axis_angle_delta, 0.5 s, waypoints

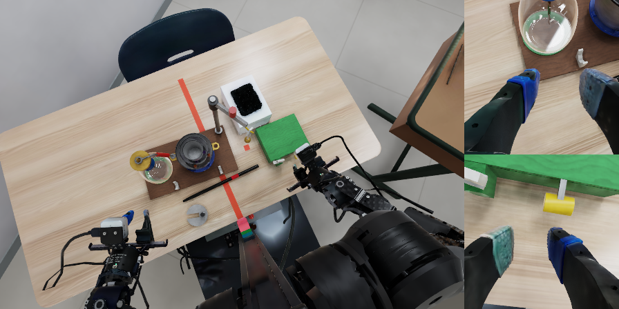R 162 -235 61, 52 1 -86, 15 -99 8, 23. L 210 221 191, 73 -28 -62, -36 -93 0, 31. Camera 144 1 770, 18 -8 -98, -41 -91 0

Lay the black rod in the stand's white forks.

right position: -1.6 6.7 0.5; rotation: -0.38 0.31 0.87 34.9; gripper: 2.2
left position: 0.0 0.0 0.0; rotation: -0.09 -0.42 0.90 0.1; gripper: 3.2
